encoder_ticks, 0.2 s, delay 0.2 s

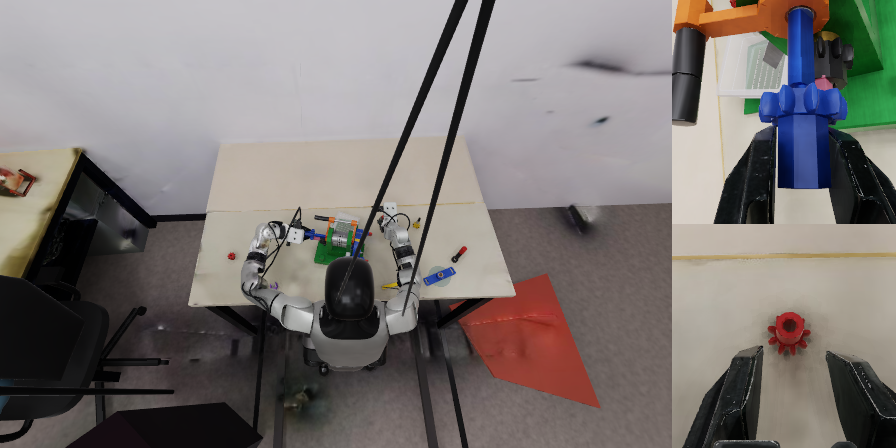R joints -53 -27 13 24 49 56 -21, 442 -157 53, 71 4 -70, 5 -100 0, 33. L joints -48 64 -32 25 -22 -29 -69, 335 146 131, 26 -76 -59, -83 14 -54, 22. Camera -179 24 1119, 49 2 -87, 1 -100 -1
1441,1741,2196,2321,2607,2686,1805,33,1501,2780,1682,2330,1797,1719,1263,22

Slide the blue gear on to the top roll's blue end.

1441,1741,2196,2321,2607,2686,1805,32,1508,2784,1679,2297,1803,1742,1281,0
